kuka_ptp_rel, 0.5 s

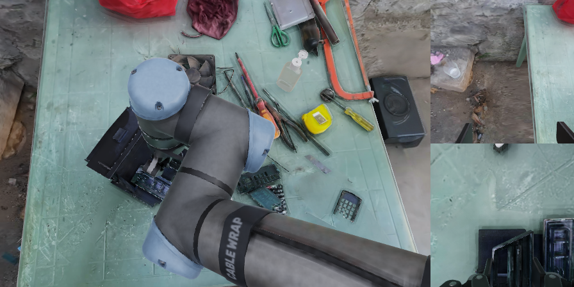R joints -30 -116 -102 -50 89 185, 420 32 56, 3 4 -100, -81 58 0, 43. L joints -45 -52 -111 -86 70 41, 371 476 421, 48 -2 -88, -1 -100 2, 87. Camera 218 -12 692, 33 -9 -94, -11 -99 5

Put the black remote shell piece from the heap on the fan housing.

R: PTP_REL {A1 0.01, A2 -1.88, A3 -0.89, A4 2.78, A5 0.00, A6 0.01}
R: GRIP(33.0)
